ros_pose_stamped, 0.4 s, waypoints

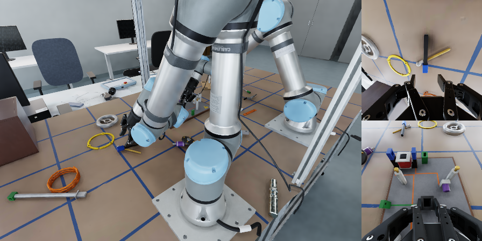R 565 -3 49, -1 57 -82, 100 2 0, 31. L 411 453 83, 38 39 -84, -92 8 -38, 58. Camera -235 641 579, 66 -52 -54, -63 -78 -1
right_pose: {position: {x: 0.5650, y: -0.0027, z: 0.0486}, orientation: {x: -0.667, y: -0.682, z: -0.210, w: 0.214}}
right_gripper: {position: 0.0314}
left_pose: {position: {x: 0.4107, y: 0.4533, z: 0.0834}, orientation: {x: -0.679, y: 0.676, z: 0.002, w: 0.285}}
left_gripper: {position: 0.0577}

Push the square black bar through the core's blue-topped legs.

right_gripper: {position: 0.0001}
left_pose: {position: {x: 0.4355, y: 0.4784, z: 0.0285}, orientation: {x: -0.680, y: 0.682, z: -0.003, w: 0.269}}
left_gripper: {position: 0.0351}
